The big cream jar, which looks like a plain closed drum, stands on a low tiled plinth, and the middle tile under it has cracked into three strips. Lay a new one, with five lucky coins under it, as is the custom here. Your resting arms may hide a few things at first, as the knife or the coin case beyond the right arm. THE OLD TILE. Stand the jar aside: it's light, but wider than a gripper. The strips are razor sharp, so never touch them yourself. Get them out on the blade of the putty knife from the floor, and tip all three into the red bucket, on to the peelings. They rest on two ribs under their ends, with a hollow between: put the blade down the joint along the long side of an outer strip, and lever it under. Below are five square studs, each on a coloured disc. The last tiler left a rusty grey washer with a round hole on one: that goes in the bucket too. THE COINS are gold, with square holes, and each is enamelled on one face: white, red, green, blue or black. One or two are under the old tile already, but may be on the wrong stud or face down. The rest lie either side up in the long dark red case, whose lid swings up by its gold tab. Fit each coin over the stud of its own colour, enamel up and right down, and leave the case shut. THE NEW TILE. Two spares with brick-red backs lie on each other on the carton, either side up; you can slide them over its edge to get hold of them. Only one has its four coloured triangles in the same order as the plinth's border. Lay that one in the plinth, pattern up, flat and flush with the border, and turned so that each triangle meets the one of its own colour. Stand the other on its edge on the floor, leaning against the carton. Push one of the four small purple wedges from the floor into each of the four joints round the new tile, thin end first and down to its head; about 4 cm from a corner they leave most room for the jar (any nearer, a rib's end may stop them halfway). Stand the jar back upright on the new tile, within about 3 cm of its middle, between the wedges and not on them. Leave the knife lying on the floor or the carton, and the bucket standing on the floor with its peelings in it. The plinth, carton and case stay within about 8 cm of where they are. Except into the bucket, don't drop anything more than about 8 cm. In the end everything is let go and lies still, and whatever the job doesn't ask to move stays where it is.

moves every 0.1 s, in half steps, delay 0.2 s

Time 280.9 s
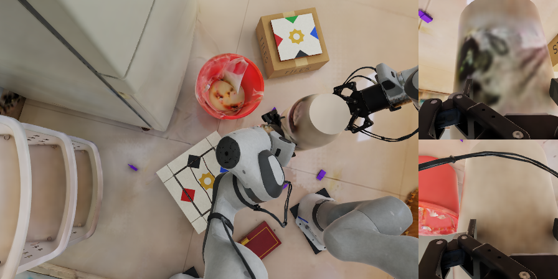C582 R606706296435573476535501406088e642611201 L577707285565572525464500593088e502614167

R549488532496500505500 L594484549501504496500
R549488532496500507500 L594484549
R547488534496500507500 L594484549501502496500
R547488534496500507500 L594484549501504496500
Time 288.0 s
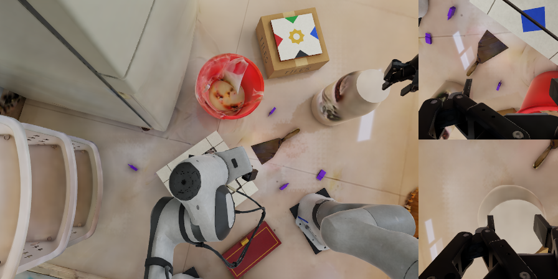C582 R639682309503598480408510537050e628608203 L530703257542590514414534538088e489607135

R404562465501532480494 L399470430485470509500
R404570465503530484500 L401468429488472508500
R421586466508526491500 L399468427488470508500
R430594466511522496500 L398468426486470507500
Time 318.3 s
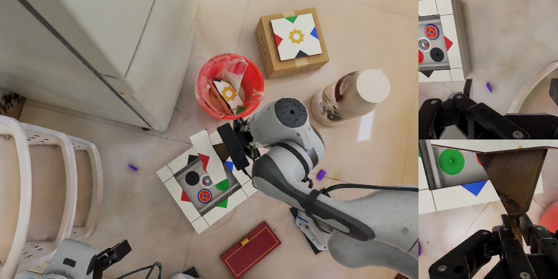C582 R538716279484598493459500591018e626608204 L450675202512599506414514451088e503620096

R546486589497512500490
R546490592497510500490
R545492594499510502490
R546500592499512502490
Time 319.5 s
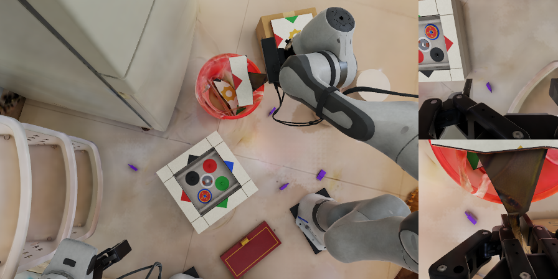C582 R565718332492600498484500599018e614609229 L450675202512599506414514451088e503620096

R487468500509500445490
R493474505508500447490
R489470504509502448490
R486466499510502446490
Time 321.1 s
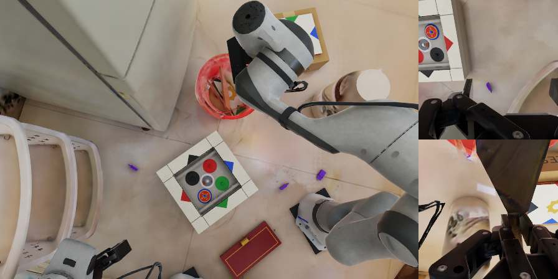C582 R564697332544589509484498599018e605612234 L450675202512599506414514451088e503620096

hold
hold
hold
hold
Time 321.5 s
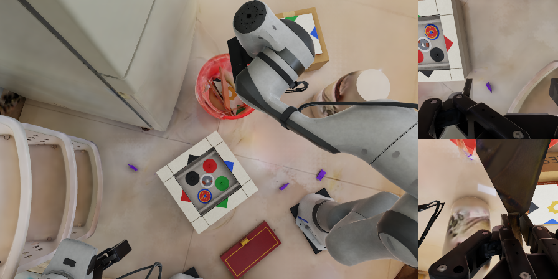C582 R564698332544589508484499599018e607611232 L450675202512599506414514451088e503620096

hold
R505480481493488512490
R511462462485476524490
R531462425481466536490
R539484400478460539490
R537538398483468533490
R534570409491476524490
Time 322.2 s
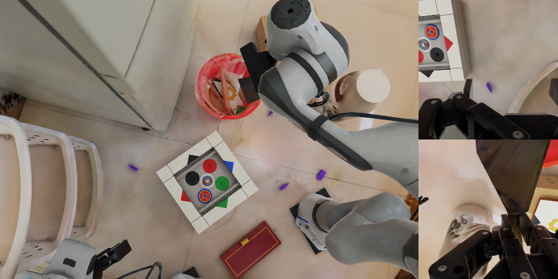C582 R567691321525597503464506593018e616608221 L450675202512599506414514451088e503620096

R526596421496482517490
R525596425497486516490
R525596432497488513490
R520602438497490513490
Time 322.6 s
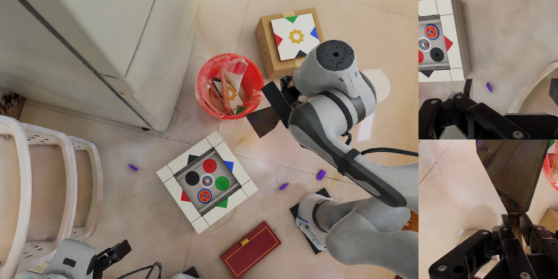C582 R575708300507600499446505584018e630608204 L450675202512599506414514451088e503620096

R516610449498490512490
R515610453500492510490
R512612460499494507490
R509616464499494507490
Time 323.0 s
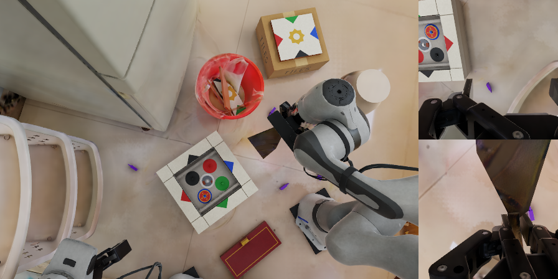C582 R579727289500600497441503581018e633609201 L450675202512599506414514451088e503620096

R509612474501496506490
R508604478501496506490
R500588487
R498578496
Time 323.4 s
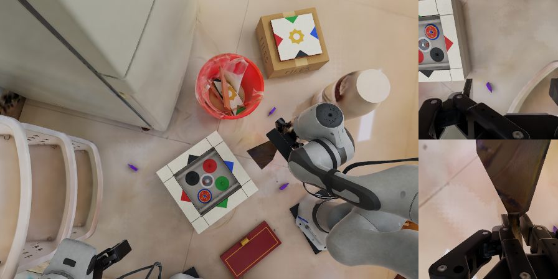C582 R582751282496600496438501578018e628608210 L450675202512599506414514451088e503620096

R497566500
R499558502
R497540503
R497526503
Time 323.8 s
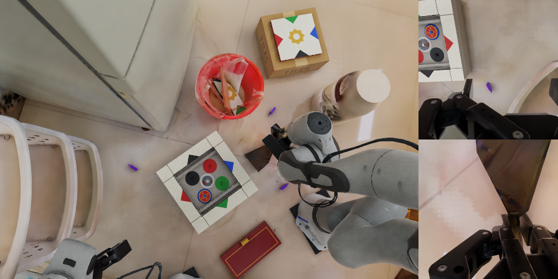C582 R582767281496600496437500578018e616608225 L450675202512599506414514451088e503620096

R499510502
hold
hold
hold
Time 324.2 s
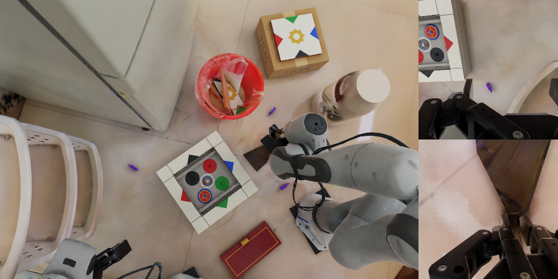C582 R582772281495600496437500578018e609610231 L450675202512599506414514451088e503620096

R498500499500500500527
R500498497500500500527
R501494498500500500527
R501490498500500500518
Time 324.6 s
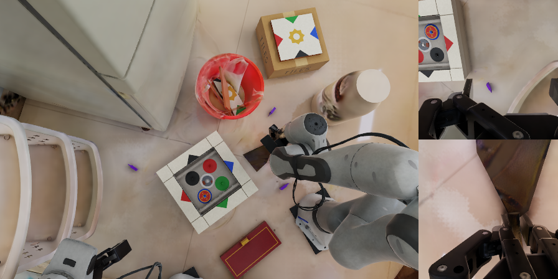C582 R582772281495600496437500578022e609610230 L450675202512599506414514451088e503620096

R500456497500500500508
R497426497
R458416494501500498500
R420434491501496496500
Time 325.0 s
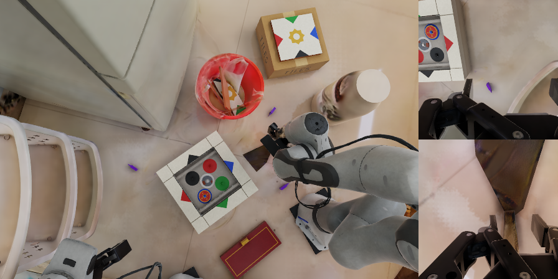C582 R581766281495600497437500578045e614609227 L450675202512599506414514451088e503620096

R383458479502488494506
R382462473502484494506
R391464462501474496507
R390464454500464497500
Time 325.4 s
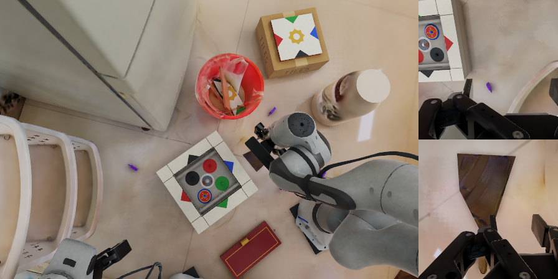C582 R562752278497600498432499573048e621607217 L450675202512599506414514451088e503620096

R394466444501452498500
R397468439501440498500
R405468432501428498500
R413470433500420497500
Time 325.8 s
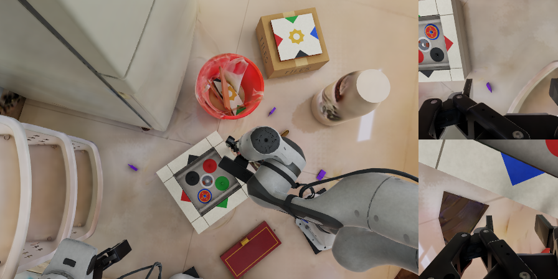C582 R536744265499600500409499541053e616607215 L450675202512599506414514451088e503620096

R427474435500418497500
R436476439500418497500
R448486447500420500500
R454492446500420500500
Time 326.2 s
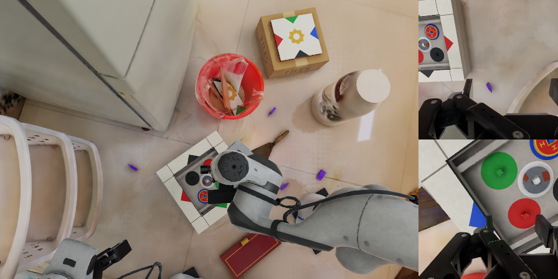C582 R519738250500600500402500478053e611608215 L450675202512599506414514451088e503620096

R471532466500450500500
R486564486500480497500
R496552505501492498500
R497514503
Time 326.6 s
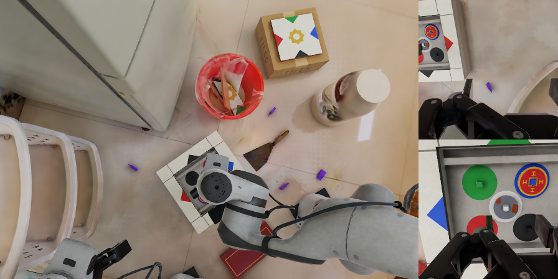C582 R512741242500600499418500443053e608608215 L450675202512599506414514451088e503620096

R502486504
R506494502
R503504503
hold
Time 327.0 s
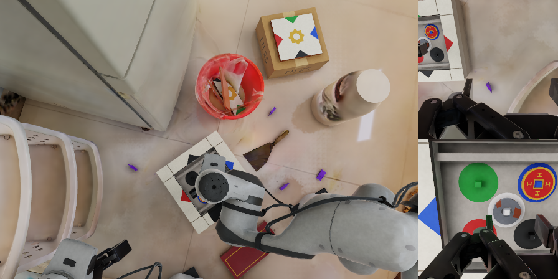C582 R512745242500600500419500441053e603609217 L450675202512599506414514451088e503620096

hold
hold
hold
hold
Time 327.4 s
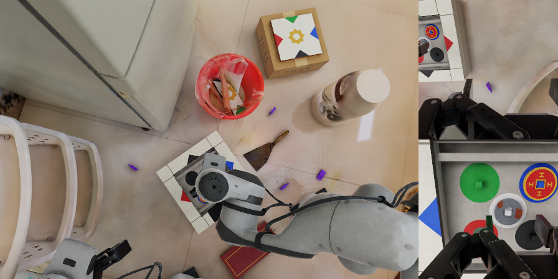C582 R512745242500600500419500441053e603610217 L450675202512599506414514451088e503620096

R502516501
R502534501
R500540503499502502500
R499532502
R500518500
R501516498
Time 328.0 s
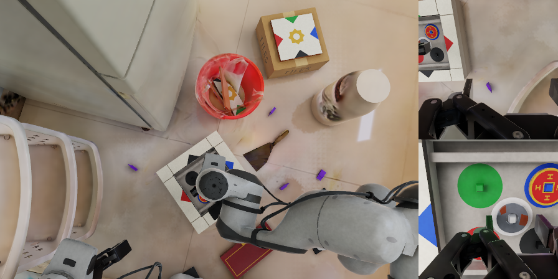C582 R512751243500600500419500442053e599611219 L450675202512599506414514451088e503620096

R500508500500500500483
R499502502500500500483
R500498500500500500460
R500500500500500500460
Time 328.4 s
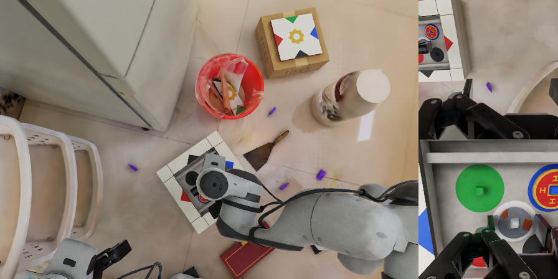C582 R512754243500600500418500442040e597611220 L450675202512599506414514451088e503620096

R500500500500500500460
R500500500500500500460
R500494500
R500490500
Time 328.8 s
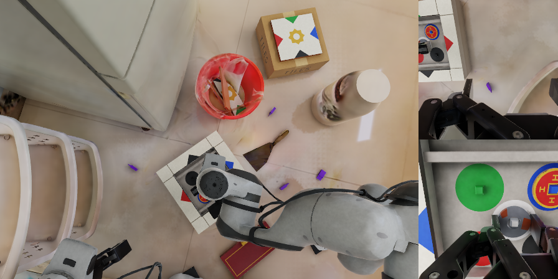C582 R512754243500600500418500442040e597611219 L450675202512599506414514451088e503620096

R501482498
R501476498
R501484498
R501494498
hold
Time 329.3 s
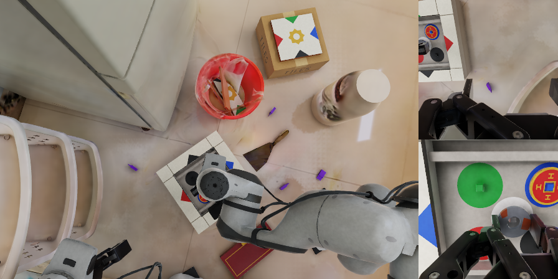C582 R512750243500600500418500442040e599610219 L450675202512599506414514451088e503620096

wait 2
R500482500 L524514496500502490500
R500464500 L548528493501506483500
R508432519 L579548492502510473493
R515414536 L596556491500512466493
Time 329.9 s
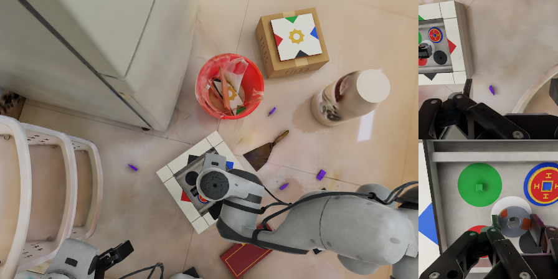C582 R512748243500600500418499442040e601610218 L453677202517598506414517452088e503620095

R527412568 L603562491498514462491
R532420584 L599560493496514463500
R535434599 L599562493492518465491
R534438600 L596564496490522465495
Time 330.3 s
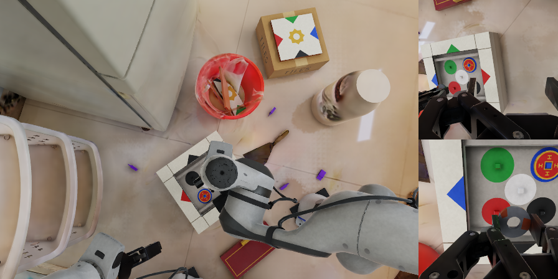C582 R515731253499600500418499442040e612608215 L473689199541591501417538460078e500621093

R536446605 L594566499482524465491
R539452607 L591566503478528467495
R539460610 L590568507472532471490
R538464611 L588568510469534475494
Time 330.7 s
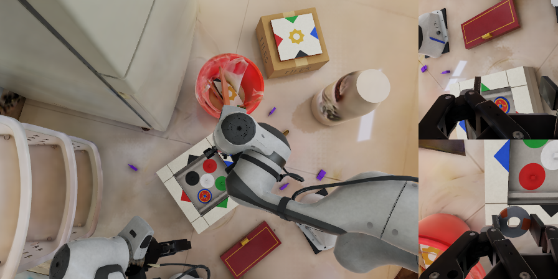C582 R524718278499600500418499442040e616607217 L496705197564574479424557470066e490615107

R537472613 L585572513463536482488
R538476614 L581574515459538490493
R538490614 L582572511463530504491
R537502616 L583570506466518516500
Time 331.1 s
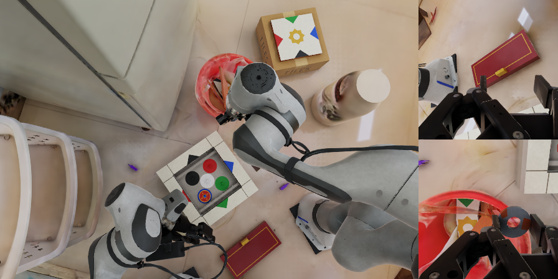C582 R532711302499600500418499442040e613608222 L515721197562555444424559474052e486608139

R533528602 L585564485476496535500
R526546588 L588564474486484548500
R512566546 L587558457498468556500
R500574516 L583550449506458559500
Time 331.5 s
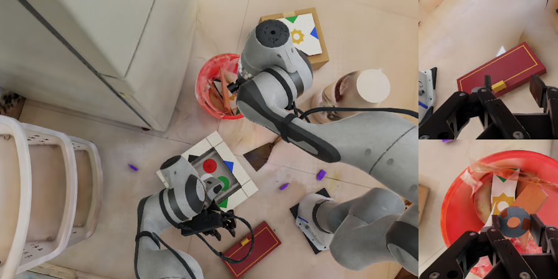C582 R539715322500600499418500442040e607611230 L531734196550553431414538467049e491611159

R497542497 L565556452509460552500
R500508500 L554562459508466543500
R502488501500500500516 L530572483504482524500
R501494498500500500516 L509572495502496507500
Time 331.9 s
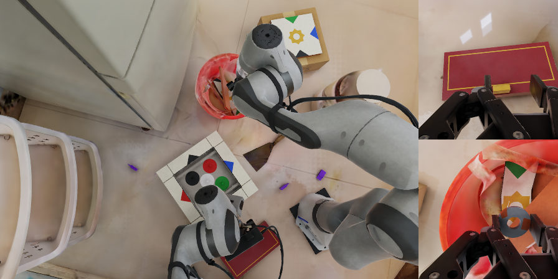C582 R540727326500600500419500442040e602613236 L546746187541573445417504444049e494608148

R500500500500500500516 L498544506
R500500500500500500510 L501514506
R500470500 L503492503
R500440500 L501496498
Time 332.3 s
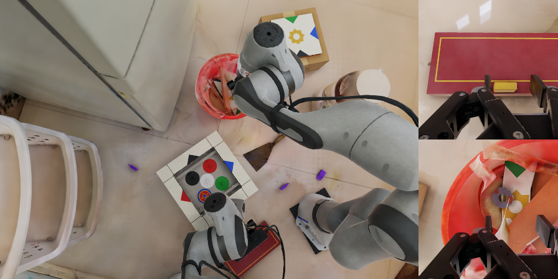C582 R540726326500600500419500442056e603613235 L548757185538576448420500440049e498610154

R503418497
R505424497
R503464500
R502492501
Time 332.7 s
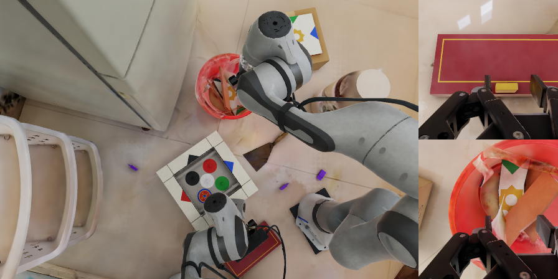C582 R540712326499600500419499442056e606611233 L549757185539576448420500440049e498609153

R500506500
hold
hold
hold
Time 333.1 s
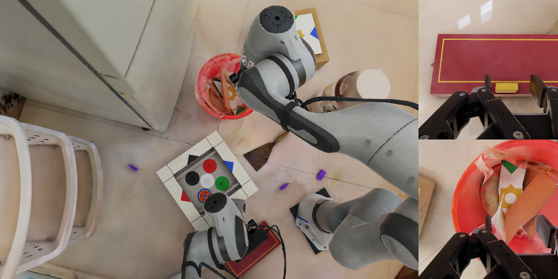C582 R540711326500600499419499442056e606611232 L549757185539576448420500440049e498609154

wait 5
R493492474 L503528497
R485486446 L506554492
R473480407 L506554492
R468482391 L506530499
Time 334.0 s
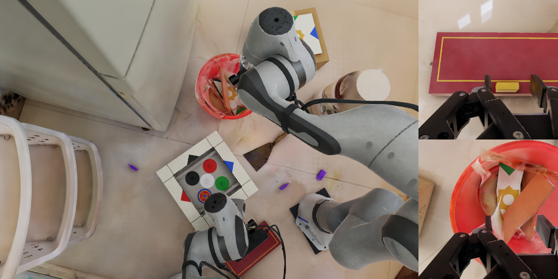C582 R538709321500600499419499442056e609610229 L549762184538577448420499440049e499610157

R466494384 L503504503501500498478
R466504387 L498500499501500498478
R465518388 L498500499501500498460
R463522387 L498500499500500500465
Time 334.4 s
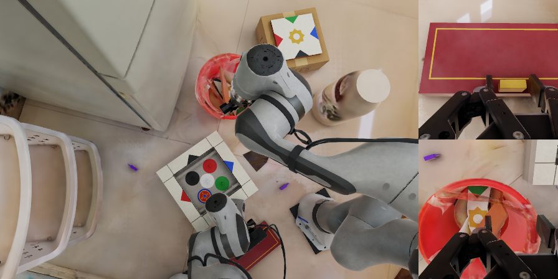C582 R532707300500600499419500442056e615608220 L550766184538577448420499440040e502612162

R465526388 L503480497520500514469
R465528388 L504460495538500529469
R464534390 L509444489552500538469
R464538390 L511448486547498534490
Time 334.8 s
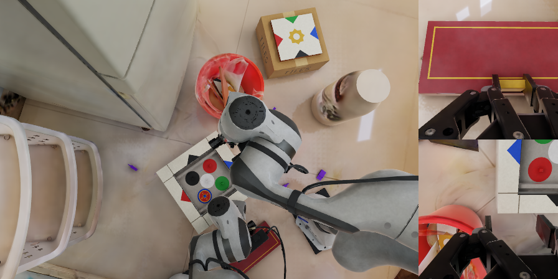C582 R523712273500600500419500442056e619607213 L550763184530586459420499440032e500611152

R466542394 L513460485545498534490
R466546394 L514462483545498534490
R465556398 L516464477546500535490
R464566403 L518466476545500534490
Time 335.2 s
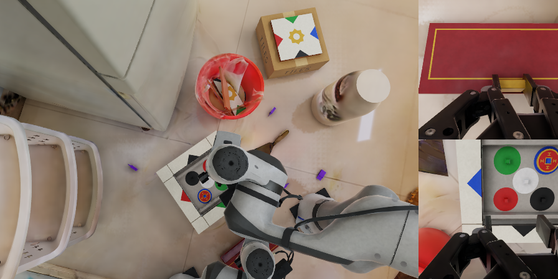C582 R517719252500600500419500442056e619607210 L552754180510599488420500440031e493608125

R469574418 L519472474546498535490
R474576427 L520476472546498535490
R483576460 L521480471546498535490
R490576487 L521484471545498537490
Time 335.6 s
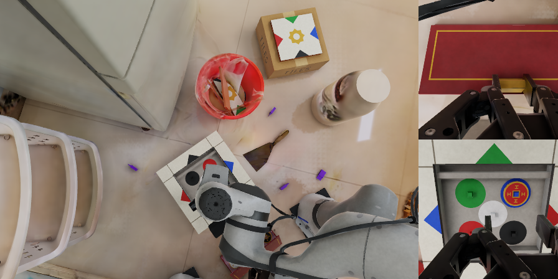C582 R511733232500600500419500442056e612608211 L557748174486597521420501441031e491614104

R496544505 L523490469545496537490e563548436
R496512502 L523492469546496535490e572560432
R497490500 L523500469548496537490
L525504469548498537490
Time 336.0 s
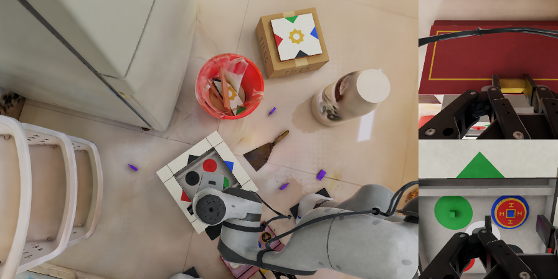C582 R510746229500600500419500442056e603609214 L563746167464579550419500441031e501623090

L514502483526496522490
L503500500508498506490
L495496509497498497517
L496496507500498500517
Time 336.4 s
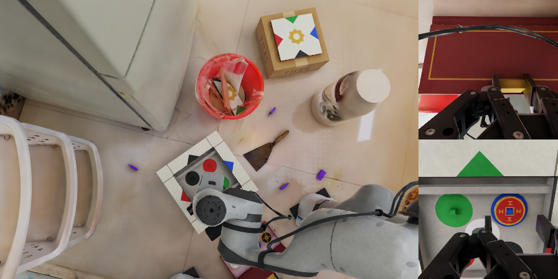C582 R510745229500600500419500442056e604609214 L567746161450555567420500440031e512637078

L507488495502500501517
L513480485502500501509
L518476478
L513476477
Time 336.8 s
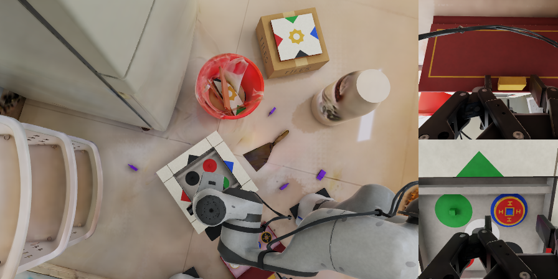C582 R510745229500600500418500442056e603609214 L568745160451556566420500440048e512635079

L505486491
L500494500
L496500505
hold
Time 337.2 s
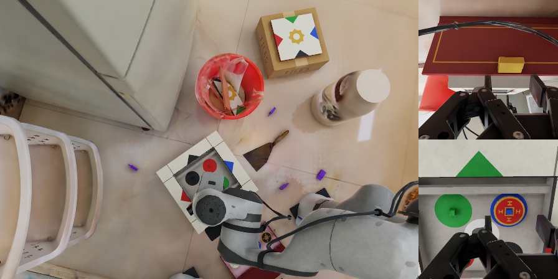C582 R509745229500600500418500442056e603609214 L570742156450556566420500440048e511635079

hold
hold
hold
hold
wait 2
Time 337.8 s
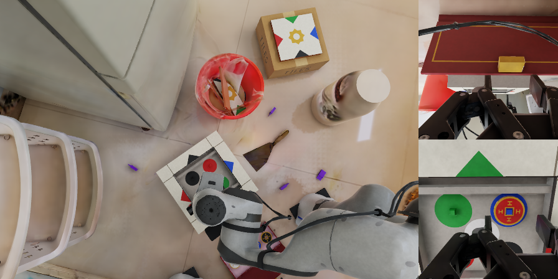C582 R509745229500600500419500442056e602610215 L570742157450556566420500440048e511635079

R501518498
R501536498
R501542498
R500534503
R500520503
R500516503
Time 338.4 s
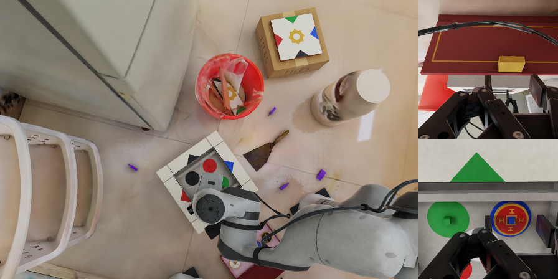C582 R510751228500600499419499442056e599611216 L570742157450556566420500440048e511635079

R502508501501500498484
R502500501501500498484
R500498503501500498460
R500500500500500500460
